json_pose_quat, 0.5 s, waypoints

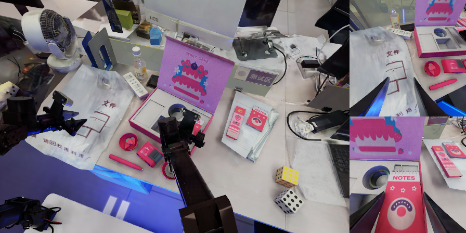R 468 -112 103, 79 -17 -59, -21 -98 1, 75. L 346 294 170, 72 -26 -64, -34 -94 0, 47. Camera 119 -162 756, 50 16 -85, 31 -95 0
{"right": {"position": [0.468, -0.112, 0.103], "rotation": [0.052, 0.886, -0.092, 0.452], "gripper": 0.075}, "left": {"position": [0.346, 0.294, 0.170], "rotation": [0.075, 0.893, -0.154, 0.416], "gripper": 0.047}}

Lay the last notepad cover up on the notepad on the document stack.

{"right": {"position": [0.480, -0.261, 0.112], "rotation": [0.037, 0.880, -0.106, 0.462], "gripper": 0.061}, "left": {"rotation": [0.075, 0.893, -0.155, 0.416], "gripper": 0.048}}
